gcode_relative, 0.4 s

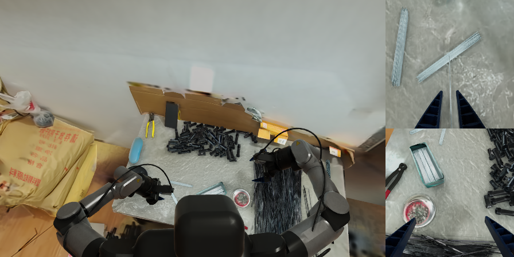R 394 -311 172, 2 59 -81, 100 -4 0, 98. L 315 135 41, -5 -47 -88, -99 11 0, 18. Camera -12 15 1313, 49 -3 -87, -4 -100 2

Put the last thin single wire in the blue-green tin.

T1 G91 G1 X0.0 Y0.0 Z0.0 A0.0 B0.0 C0.0 S97.6
T2 G91 G1 X-0.4 Y1.5 Z-7.0 A0.1 B0.2 C-0.1 S17.0
